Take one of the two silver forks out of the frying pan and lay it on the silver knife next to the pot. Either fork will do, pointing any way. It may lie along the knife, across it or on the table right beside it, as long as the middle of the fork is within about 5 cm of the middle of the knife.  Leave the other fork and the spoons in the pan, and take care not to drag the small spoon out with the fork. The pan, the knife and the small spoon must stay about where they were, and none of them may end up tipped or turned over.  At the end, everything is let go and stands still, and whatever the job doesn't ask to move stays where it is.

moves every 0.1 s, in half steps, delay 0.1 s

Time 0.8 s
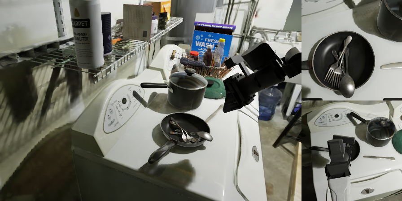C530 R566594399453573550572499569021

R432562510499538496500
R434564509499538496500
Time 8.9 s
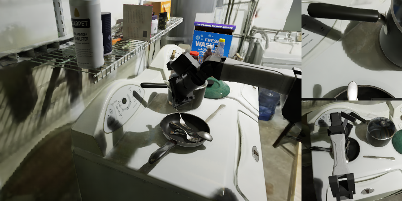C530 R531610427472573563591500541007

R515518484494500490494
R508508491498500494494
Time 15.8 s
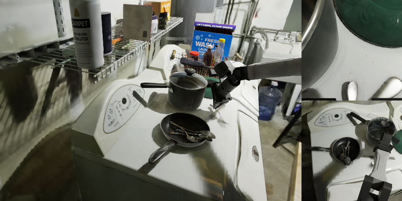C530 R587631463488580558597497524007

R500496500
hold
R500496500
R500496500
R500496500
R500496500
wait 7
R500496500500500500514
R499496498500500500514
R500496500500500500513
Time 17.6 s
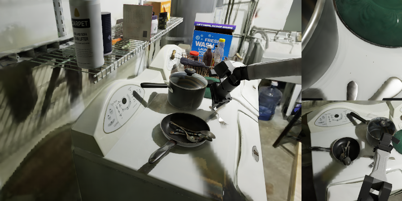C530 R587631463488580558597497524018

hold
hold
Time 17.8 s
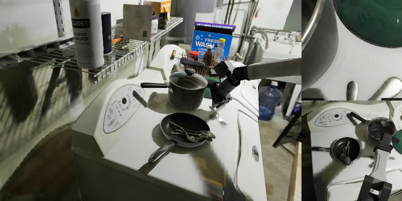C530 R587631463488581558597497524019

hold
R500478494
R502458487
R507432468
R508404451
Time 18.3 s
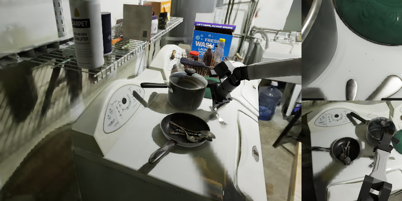C530 R588631461490582556597496524019

R514382433505502503500
R514384415505502503500
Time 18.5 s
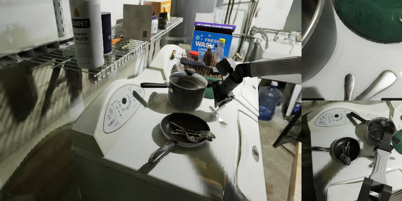C530 R589622459488581558597497524019

R519406399
R527428396
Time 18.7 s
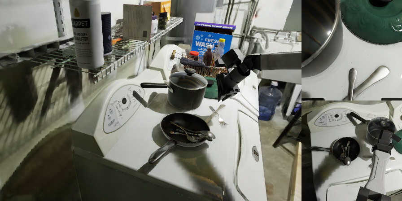C530 R588611452485579560597500525019

R527464424495506494500
R525488455496506493500
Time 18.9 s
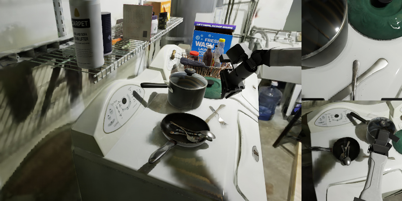C530 R589606446484579559597500526019

R520504478496506493500
R520512483496506493500
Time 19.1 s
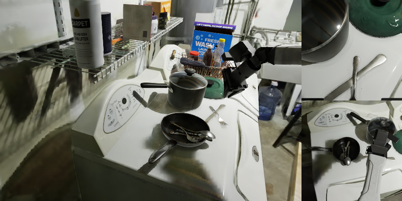C530 R589606445485579559597500526019

R517508486498506494500
R515506487498506494500
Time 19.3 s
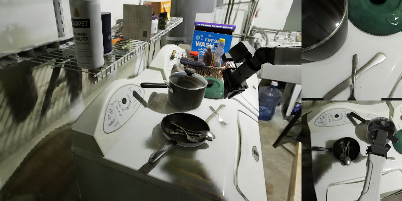C530 R590607444486580558597499525019

R512502490499504496500
R505494493
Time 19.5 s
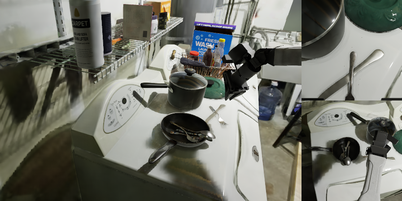C530 R591608443488581558597497524019

R502494496
R499492498
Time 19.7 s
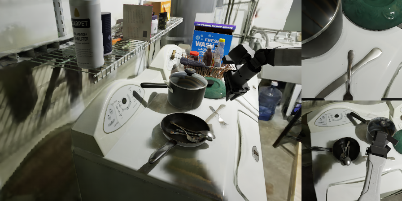C530 R592608443489581558597497523019

R497494500
hold
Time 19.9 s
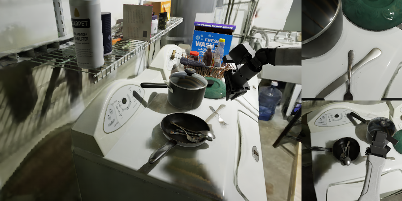C530 R592607443489580558597497523019

hold
hold
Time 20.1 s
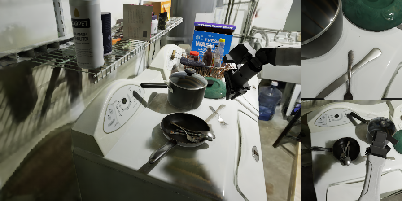C530 R592607443489580558597497523019

hold
hold
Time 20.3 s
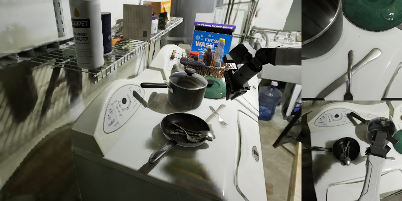C530 R592607443489580558597497523019

hold
hold
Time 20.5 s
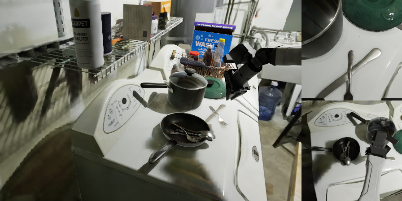C530 R592607443489580558597497523019

hold
hold
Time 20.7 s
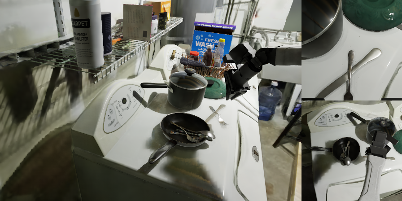C530 R592607443489580558597497523019

hold
hold
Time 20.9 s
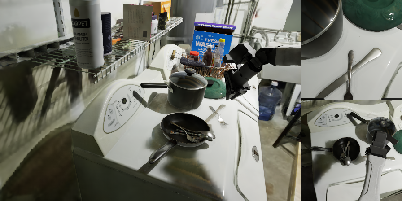C530 R592607443489580558597497523019

hold
hold
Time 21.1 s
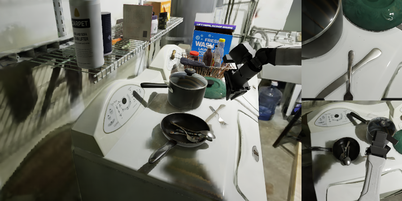C530 R592607443489580558597497523019

done
